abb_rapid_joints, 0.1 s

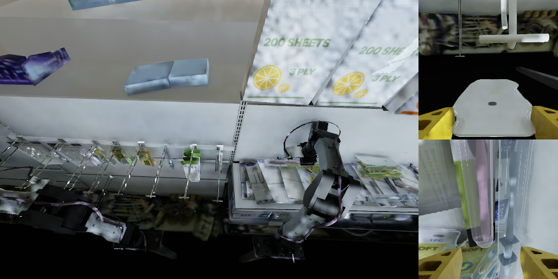R joints -20 103 90 -60 4 -110, 372 -459 165, 25 -17 -95, 97 0 25, 45. L joints 86 99 94 -84 20 86, 78 619 200, 34 -1 -94, 0 -100 1, 59. Camera -99 -8 882, 62 2 -79, 5 -100 1
T_ROB_R: MoveAbsJ [-19.9,102.9,90.0,-60.3,4.2,-109.6], vmax, fine, tool0;
T_ROB_R: g_MoveTo 45.0;
T_ROB_L: MoveAbsJ [85.8,99.1,93.8,-83.8,19.8,85.8], vmax, fine, tool0;
T_ROB_L: g_MoveTo 58.5;

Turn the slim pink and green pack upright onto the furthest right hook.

T_ROB_R: MoveAbsJ [-19.8,103.1,85.1,-55.1,3.7,-109.3], vmax, fine, tool0;
T_ROB_R: g_MoveTo 46.3;
T_ROB_L: MoveAbsJ [82.1,95.9,86.7,-78.6,19.6,81.7], vmax, fine, tool0;
T_ROB_L: g_MoveTo 45.2;
